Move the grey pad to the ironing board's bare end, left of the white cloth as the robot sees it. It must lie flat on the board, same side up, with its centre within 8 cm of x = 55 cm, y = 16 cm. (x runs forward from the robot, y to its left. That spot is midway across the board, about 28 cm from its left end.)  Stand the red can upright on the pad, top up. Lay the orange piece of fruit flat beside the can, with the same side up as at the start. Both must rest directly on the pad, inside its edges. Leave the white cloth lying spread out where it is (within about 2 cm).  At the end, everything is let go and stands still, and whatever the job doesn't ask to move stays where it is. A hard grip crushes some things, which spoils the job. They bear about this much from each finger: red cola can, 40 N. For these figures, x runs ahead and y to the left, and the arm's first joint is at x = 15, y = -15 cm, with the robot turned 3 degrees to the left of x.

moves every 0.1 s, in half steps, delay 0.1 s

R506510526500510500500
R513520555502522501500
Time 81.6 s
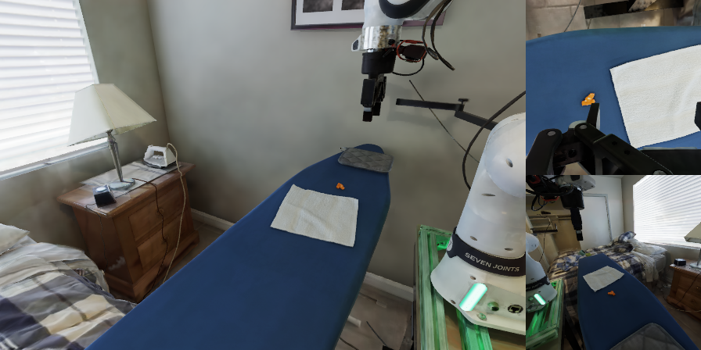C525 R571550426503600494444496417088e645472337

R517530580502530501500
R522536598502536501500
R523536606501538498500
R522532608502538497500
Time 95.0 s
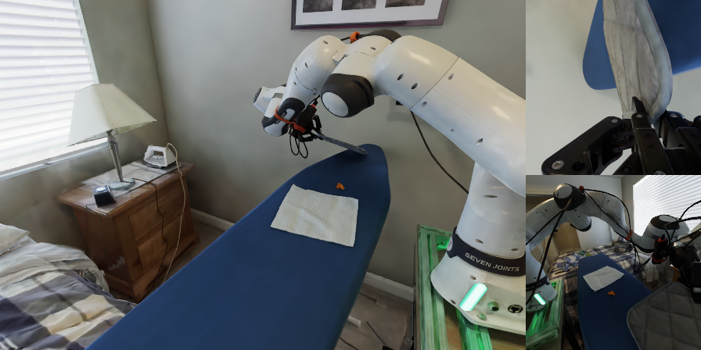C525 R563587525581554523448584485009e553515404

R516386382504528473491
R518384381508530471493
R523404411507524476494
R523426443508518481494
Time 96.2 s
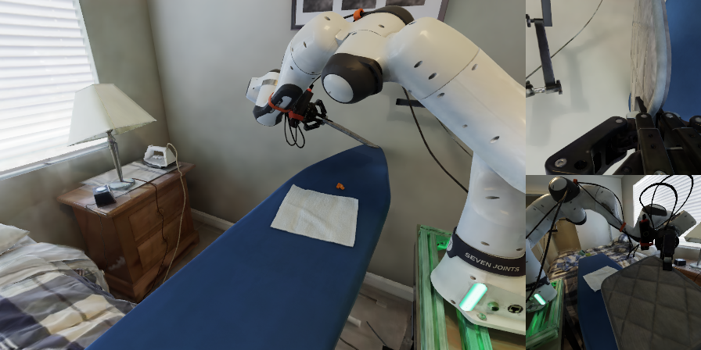C525 R566570507590541513459591494006e551507395

hold
R496502502
R498502503
R498502503
R498502503
R499502504
R499502504
R499502504
R499502504
R499502504
R500502503
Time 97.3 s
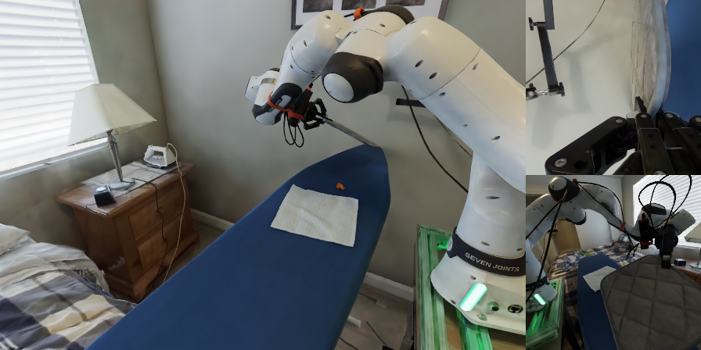C525 R565569507590541512460591494006e551507394

R502502504
hold
R490500476500506500494
R476502447500512500494
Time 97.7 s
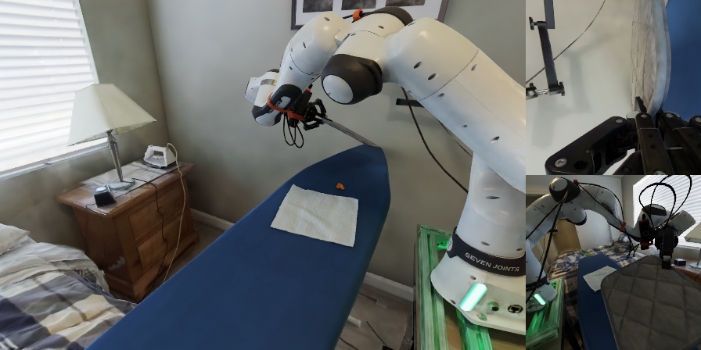C525 R565569507591540512460592494006e550507394

R462504422500516500494
R458508427500514500494
R454512419500516500494
R455512415502518501494
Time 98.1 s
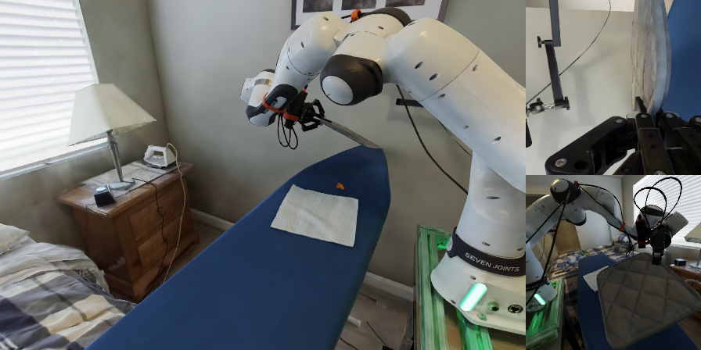C525 R562568498592538506462592496006e549508393

R455514407502520501494
R462512425500516503494
R461512424500518503494
R460512418502520501494
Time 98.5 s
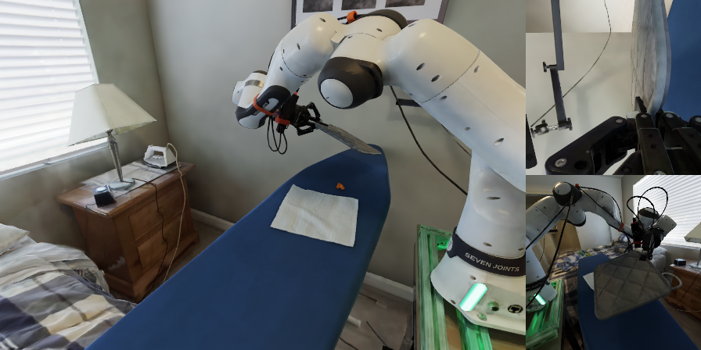C525 R555569486593536498464593500006e547509390

R455512410502522501494
R461512426502516501494
R458512424502516501494
R458512420502518501494
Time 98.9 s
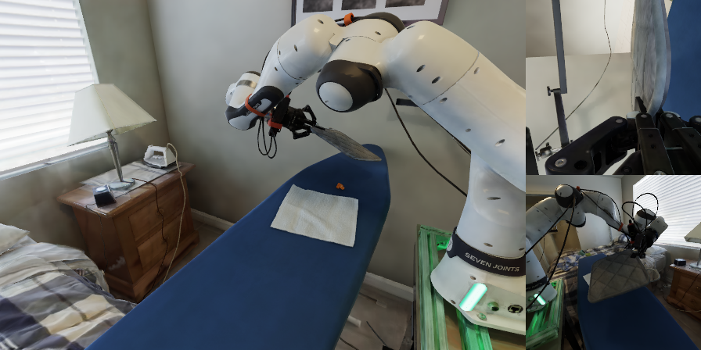C525 R551570476593535490465594503006e546510389

R455512407500522500494
R462510425502518501494
R459510425502516501494
R458510420502518501494
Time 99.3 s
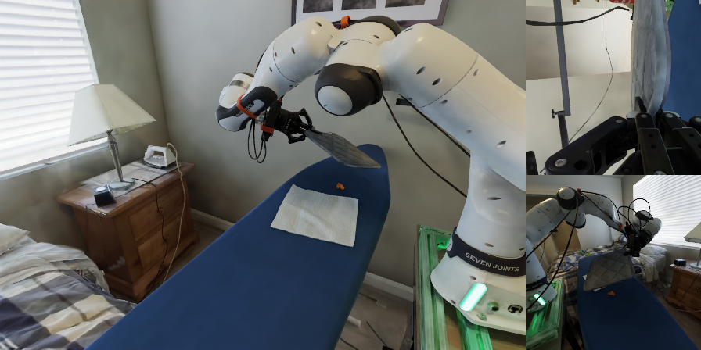C525 R546570465592534482466594506006e544511387

R454510409500522500494
R459508425502518501494
R458510424502518501494
R456510420502518501494
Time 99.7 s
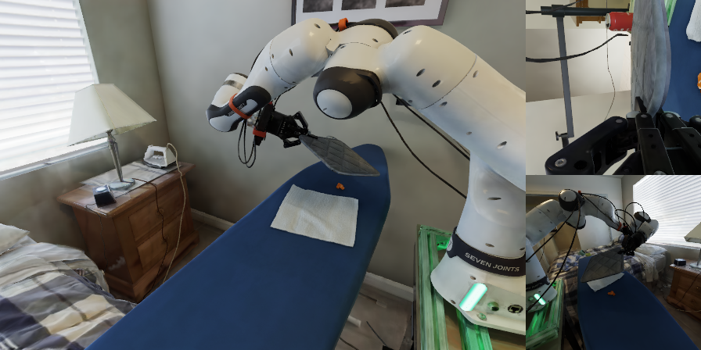C525 R541571454591533474468594508006e543513386

R451510410500522500494
R458508427500518500494
R457510426500518500494
R454510422500520500494
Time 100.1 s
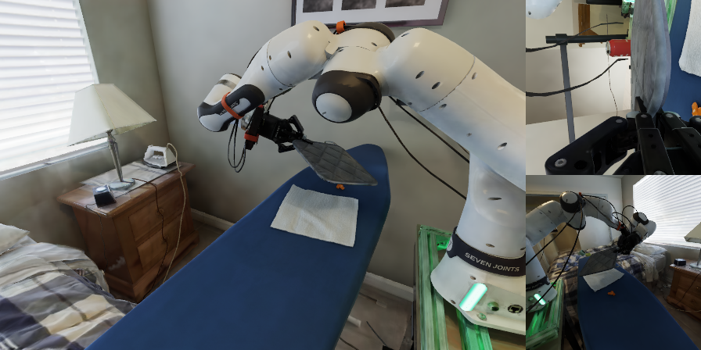C525 R535571443588532465470595510006e542514385

R450512411500522500494
R457508426501518498494
R455508425501518498494
R453508421501520498494
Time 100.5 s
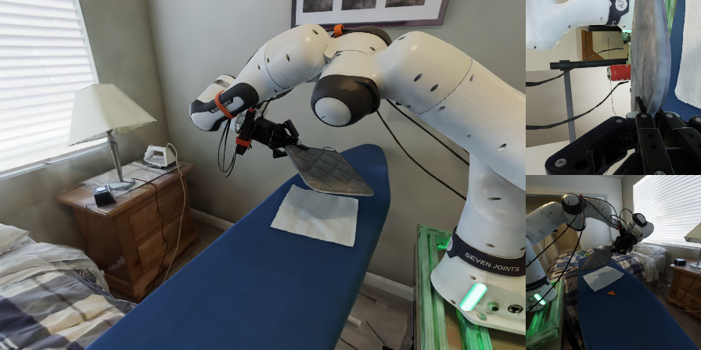C525 R530572432585530457472595512006e541516385

R447510412501522498494
R455508427500518500494
R454508426500518500494
R453508421500522497494
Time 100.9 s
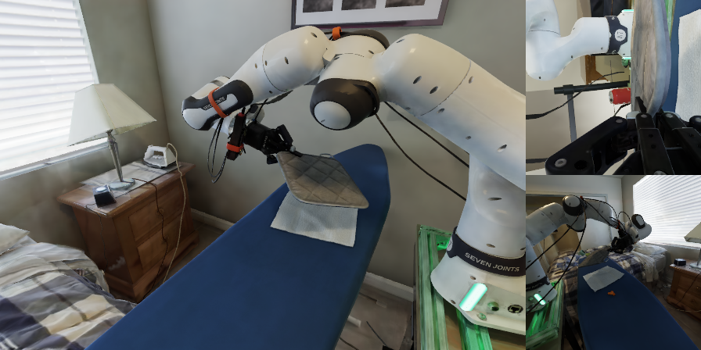C525 R524573421581529449475596514006e540517384

R445508411500524497494
R455506427500520497494
R454506426500520497494
R451506420500522497494
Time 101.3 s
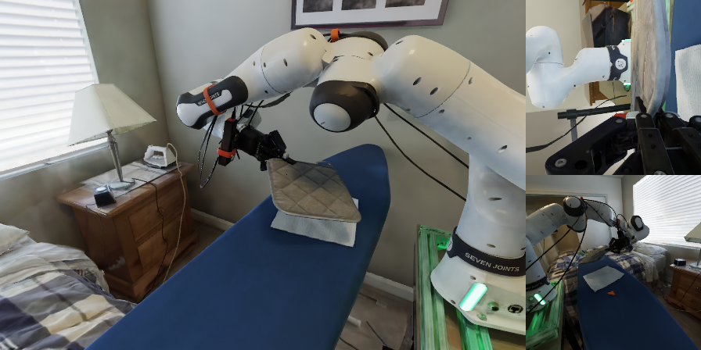C525 R518575411576527441477596516006e540518383

R445508411500524497494
R456506423500520497494
R458506420500522497494
R456506413498524496494
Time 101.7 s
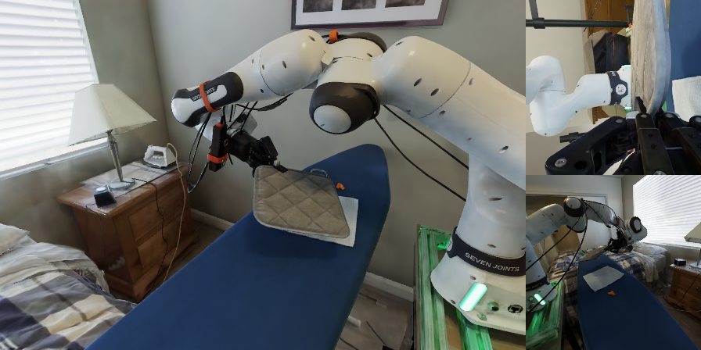C525 R511576401571526434480596517006e539518382

R450506404498528496494
R461502419498524496494
R458504417500526497494
R454504412498528499494
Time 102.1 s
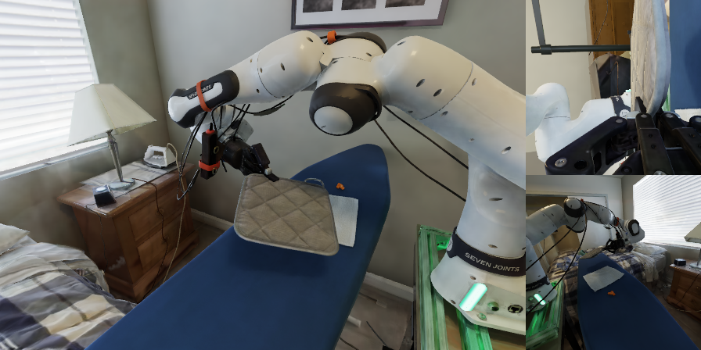C525 R505577391565523428484597517006e538518379

R447506402500532500494
R458502417500526500494
R457506414501526498494
R455510410501528498494
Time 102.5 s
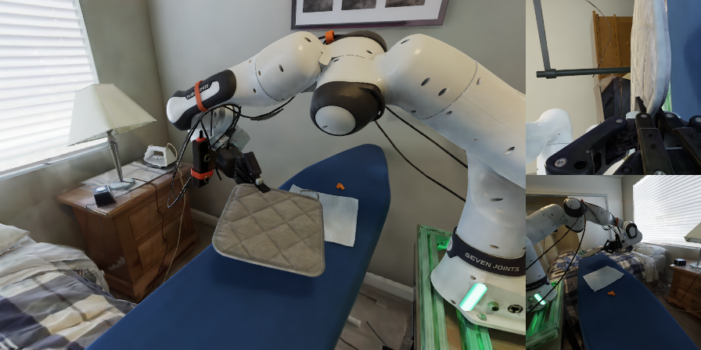C525 R499579381559521422487598516006e538517377

R456512416500528500494
R458526420500528500494
R461538424501528498494
R468556434503524500494
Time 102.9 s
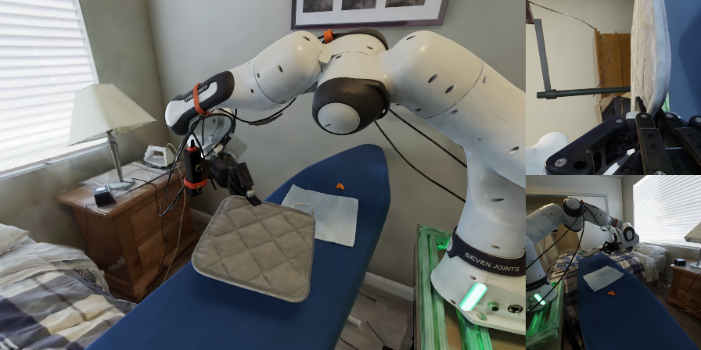C525 R493583372553520417489598516006e537516374

R474568443503520500494
R479574453504518501494
R480574462507516500494
R482562470509514501494
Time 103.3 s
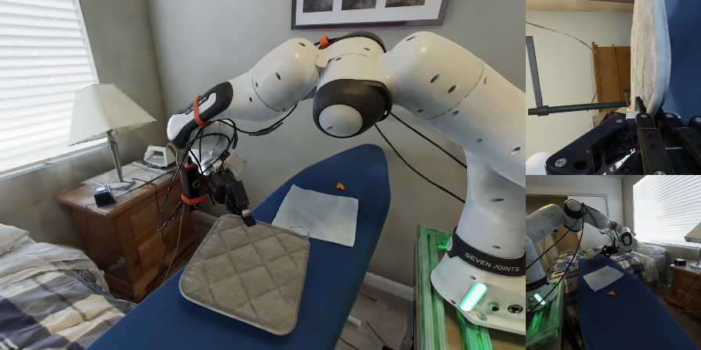C525 R491593366548520414489598517006e537517372

R484554477519512508514
R487546481527510514509
R488536482529508515509
R494524481533508518513
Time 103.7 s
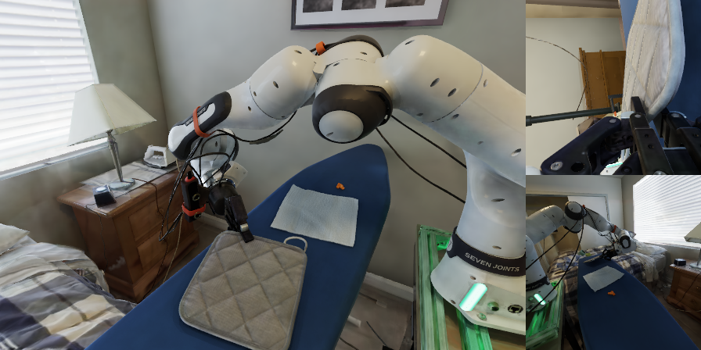C525 R489602365545528415488596525015e536518369

R499518484535506520513
R505512486537506521511
R511510488535506520500
R512510489535506520500
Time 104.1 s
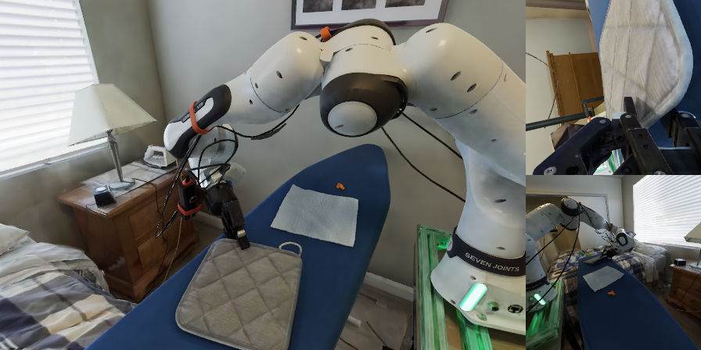C525 R487607364542544421480590539028e537513362

R517512490535506520500
R519508491526506516500
R520502489518506510500
R519498491510506507500
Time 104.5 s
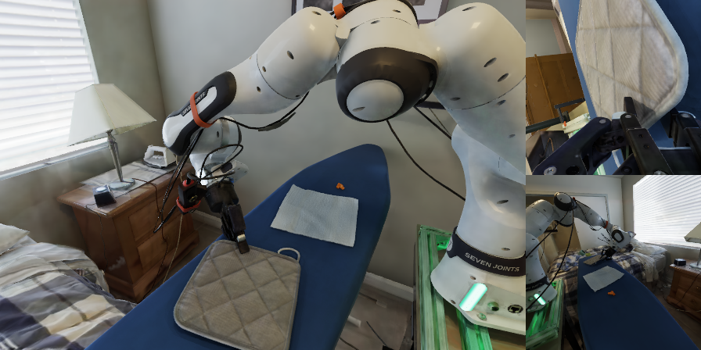C525 R486609364538558428474581552028e540506355

R516498494507506505500
R515498496504506505500
R515498496504506505500
R513496495503504502500
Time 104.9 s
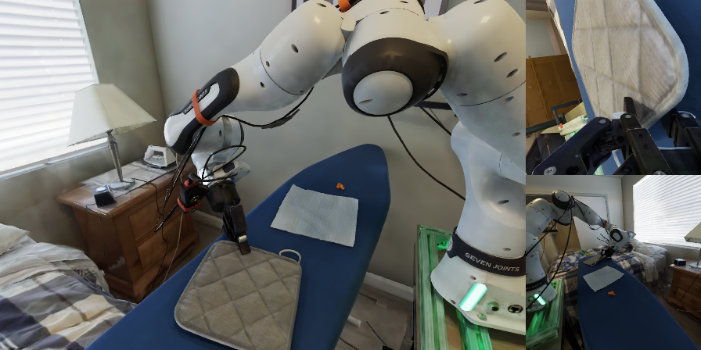C525 R487609363537560429473580554028e542503354

R513498495
R513500495
R511504498
R507506500
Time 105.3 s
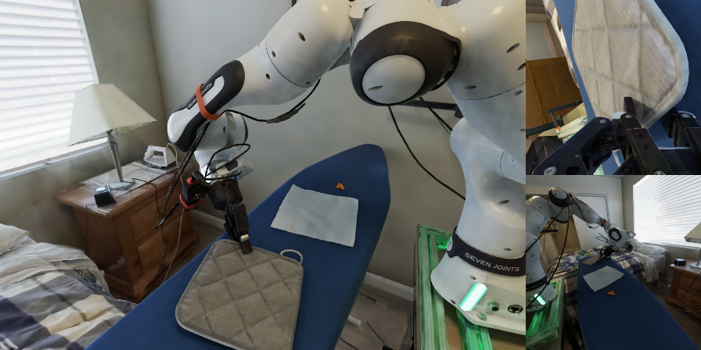C525 R488608363535562430472579555028e544500353

R500506503
R498504503
R496502502
R495502504
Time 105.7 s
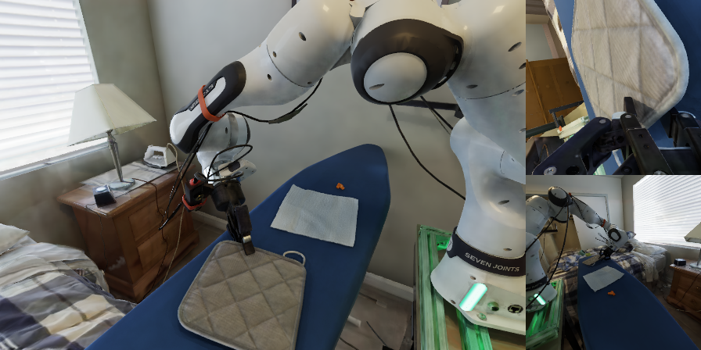C525 R489608362535561429473579555028e544500353

R495502504
R496502502
R495502504
R495502504
R495502504
R496502502
R496502502
R499504502
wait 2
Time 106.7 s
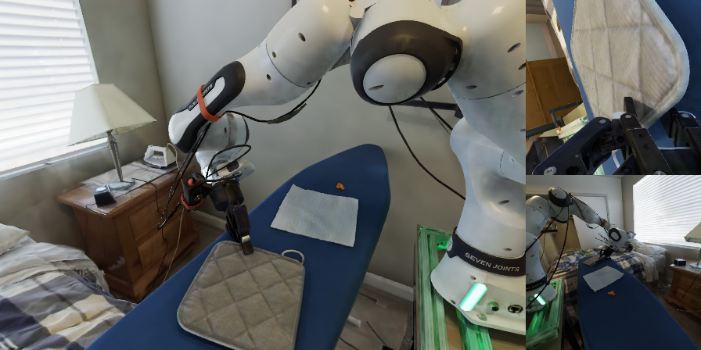C525 R488608363535562430473579556028e544500353

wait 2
R500496497
R500496497
R500498500513500509509
R498500503529500515509
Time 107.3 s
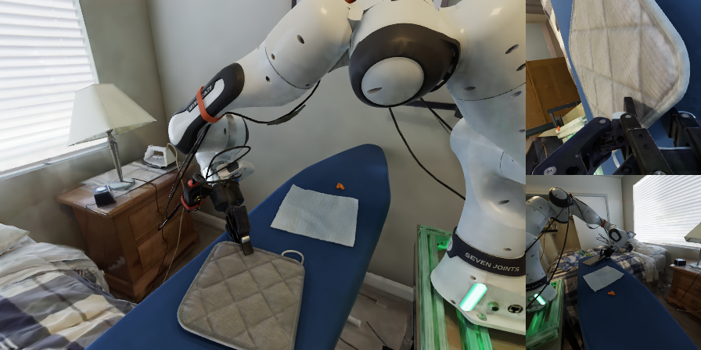C525 R488609363535562430473578556030e544500351

R495498511541500521507
R499490509546502525500
R496486524546502525511
R497484539542504524511
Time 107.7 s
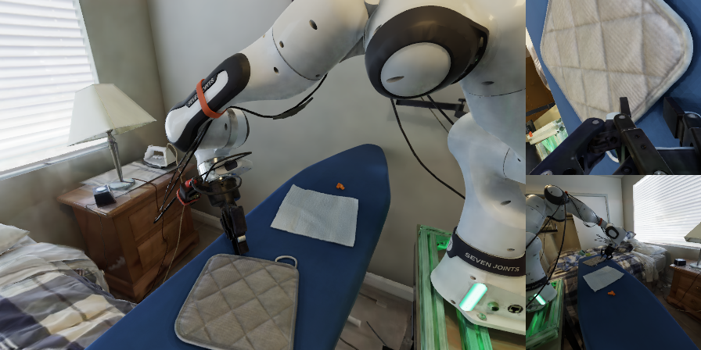C525 R484610367530577444466564569037e547496347

R514462564538504522511
R533442582536504522500
R553434581530500521500
R565434567521496519500
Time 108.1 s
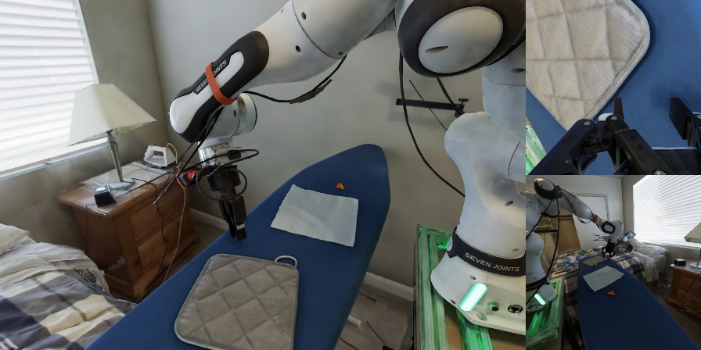C525 R483606379522590463460543581049e554489342

R571442552513492519500
R578458545507484517500
R584472544505478518500
R585482540501474516500
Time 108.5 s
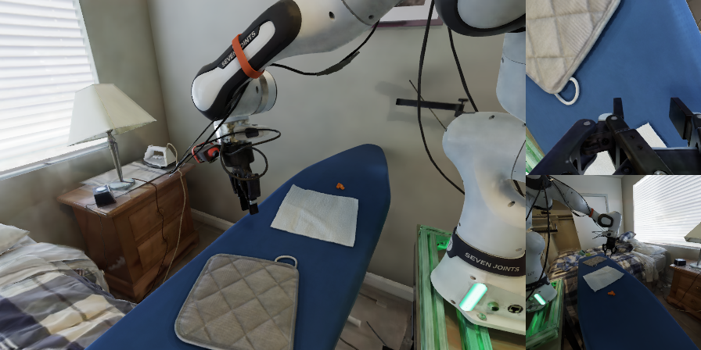C525 R490597392518595474454531583049e564480344

R589492537500468514500
R590500536497464515500
R589506533497462515500
R589508533496460517500
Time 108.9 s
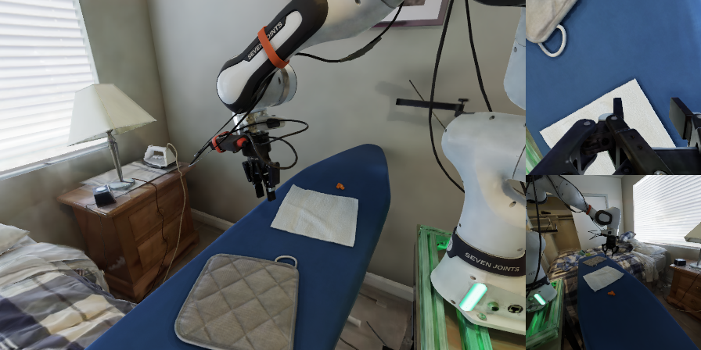C525 R501594402517597481442526577049e572474348

R589510530494460515500
R587510526493460517500
R585514525491460516500
R583516521490458518500
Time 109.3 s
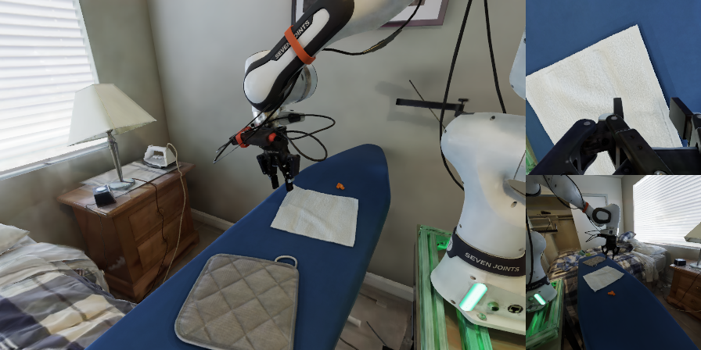C525 R513593414518598488428521567049e581469356

R577520515487458518500e674480670
R572524509483458520500
R565524501481460523500
R563522505483460525500
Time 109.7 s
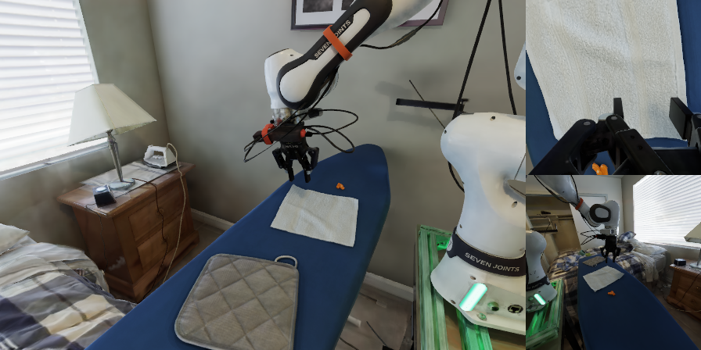C525 R527593425519598495417519552049e598465370

R560518508486458524500
R558518511488456521500e621518557
R558518511489456519500e608520541
R559520514492454519500
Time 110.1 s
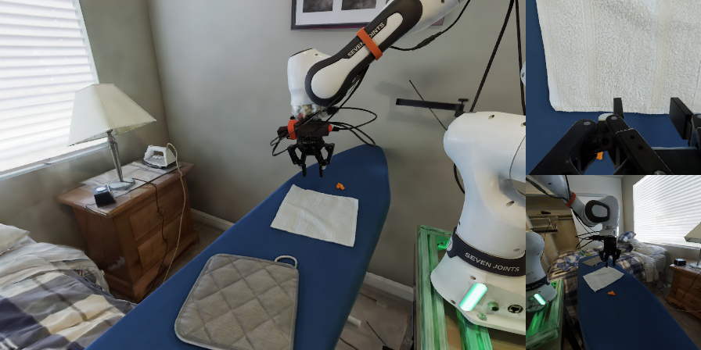C525 R538593434514599495408515537049e615467381

R560520515493454517500
R560522515493454517500
R557522516495454518500
R556522514495452518500
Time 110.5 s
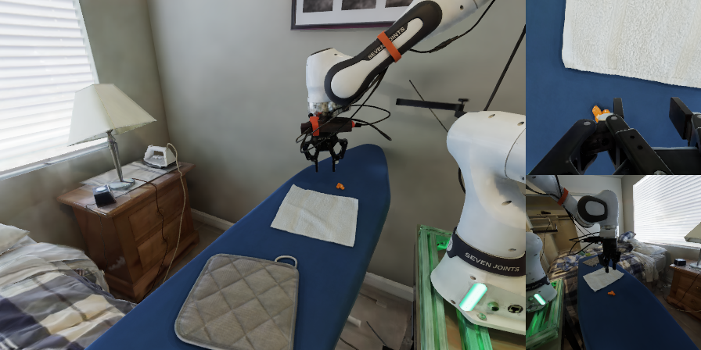C525 R550593444511599499403511520049e626469384

R551522511495454518500
R529524496493464517500e565522509
R520524489491468516500e554520506
R512524486492470514500
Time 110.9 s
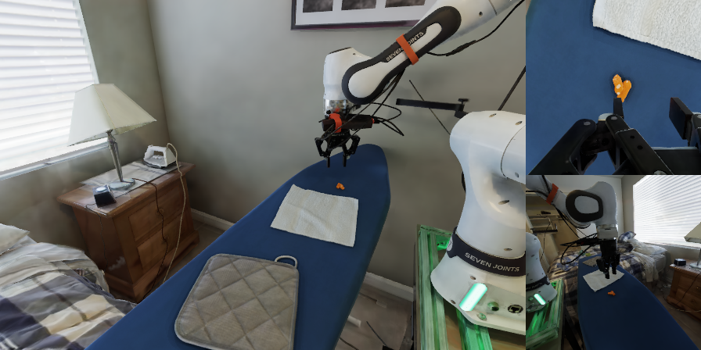C525 R560593452507600501400507504049e635471384

R512524486495470511500
R510526485495472511500
R505526482495476511500
R499526480495478511500
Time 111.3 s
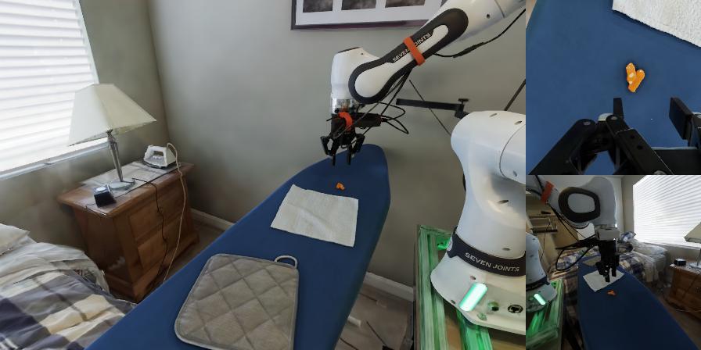C525 R564593456506600502400506495049e639472384

R496524478495480511500
R493524475495480511500
R493524475493480510500
R493524475493480510500
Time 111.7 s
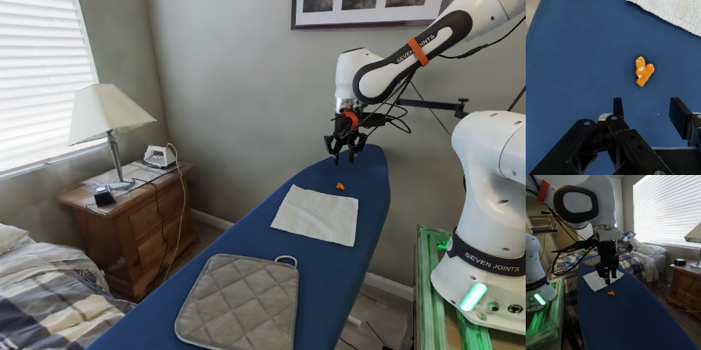C525 R567593458504600502401505491049e641473384

R489524473493482510500
R485522472494486508500
R482520470494486508500
R480520469494488508500
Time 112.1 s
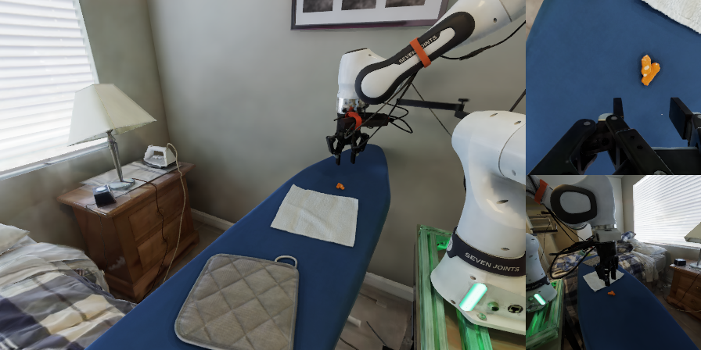C525 R569594458504600502401504488049e643474384

R480522469494488508500
R480522469494488508500
R481520472495490507500
R483516476497492505500
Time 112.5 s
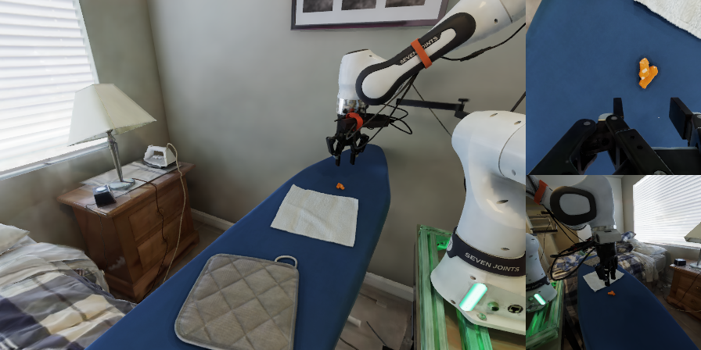C525 R568595456502600501401502484049e644474384

R486510485
R492504494
hold
R502498504
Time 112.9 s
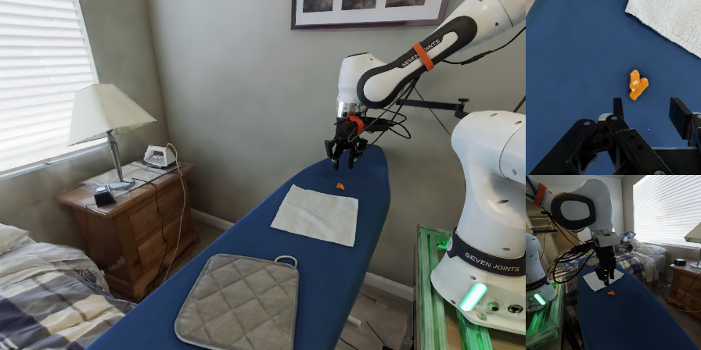C525 R566597454500600500402500482049e645475385

R502498504
R502498504
R502498504
R502498504
R502498504
R502498504
R502498504
R502498504
R502498504
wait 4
R503528500
R501550498
R500564497
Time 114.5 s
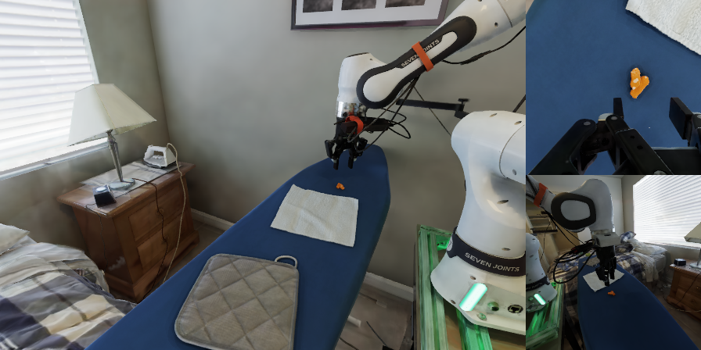C525 R566597455500600500402500482049e644475385

R496564495
R497556493
R496546495
R496538495
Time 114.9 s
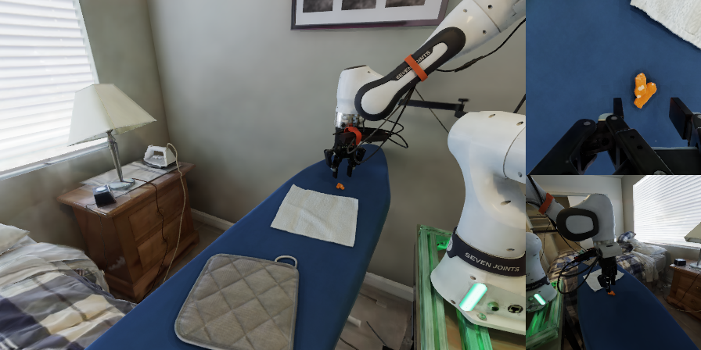C525 R566606455500600500402500482049e640475389

R497534493
R496530492
R496524492
R496524492
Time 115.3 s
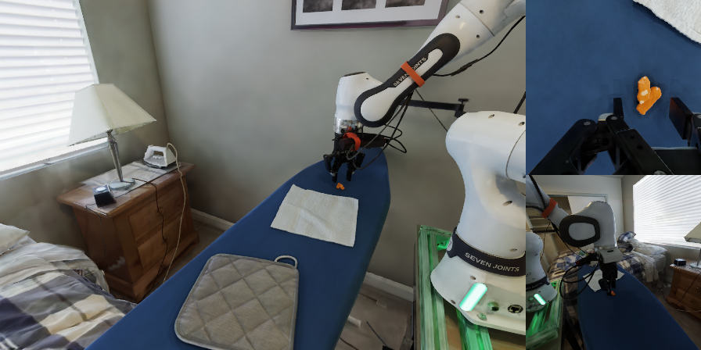C525 R566610455501600500402501481049e637475392

R496524492
R496522492
R496518492
R496512492
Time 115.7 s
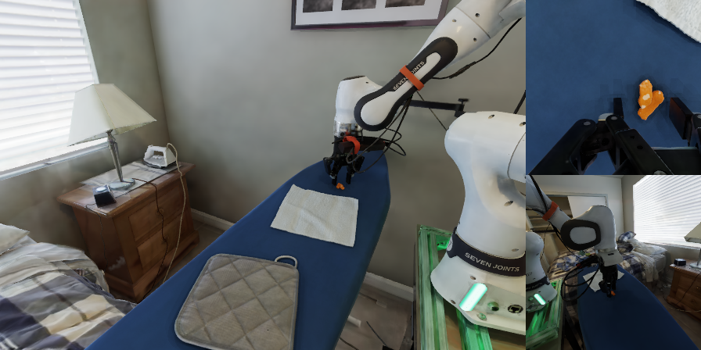C525 R566612455501600500402501481049e636476393

R496508492
R497508493
R497506493
R497506493
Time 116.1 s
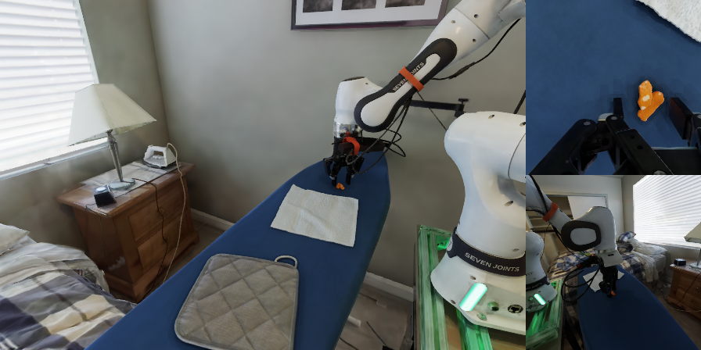C525 R566613455501600500402501482049e636476394

R497506493
R499504494
hold
hold
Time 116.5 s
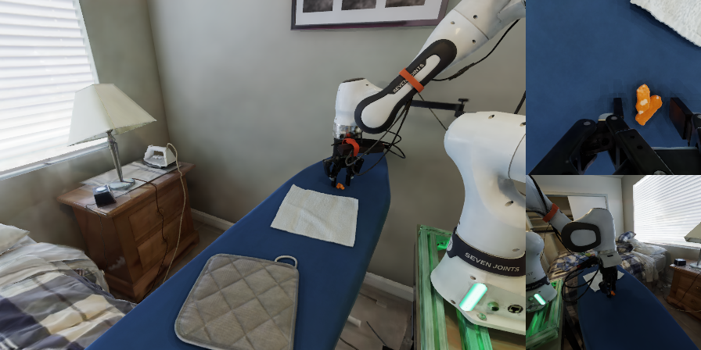C525 R566613454500600500402500482049e636476394

hold
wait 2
R500500500499502502460
R500500500499502502460
R500500500499502502460
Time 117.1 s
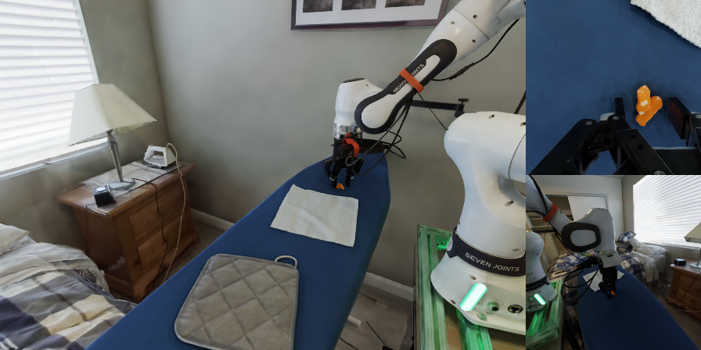C525 R566613454501600500402501483041e636476394

R500500500499500502464
R500498500499500502473
R500498500499500502478
R500498500499500502478
